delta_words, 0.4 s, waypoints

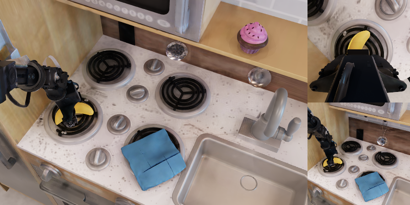R -187 641 428, 3 98 21, 37 18 -91, 44. Camera 688, 0 82 57, 100 0 0

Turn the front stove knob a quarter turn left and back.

R right 10 up 30 near 13 tipnear 3 ccw 16 tipright 3 close 6
